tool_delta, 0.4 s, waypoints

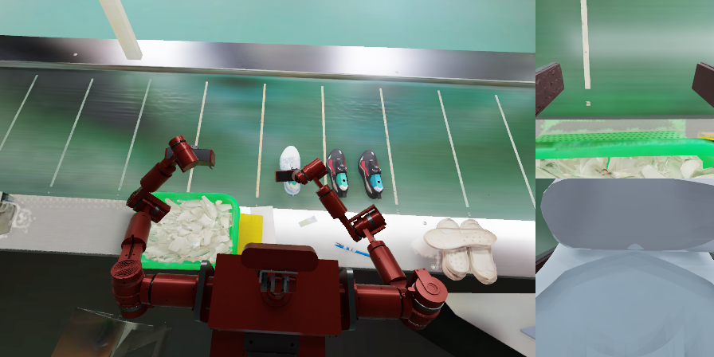R 122 1248 666, -4 85 52, 100 0 7, 77. L -259 1117 626, 2 96 28, 100 -1 -5, 94. Camera 1298, 1 89 46, 100 -1 0

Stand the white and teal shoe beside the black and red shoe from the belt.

R502570524500500500459 L499503500500500500499
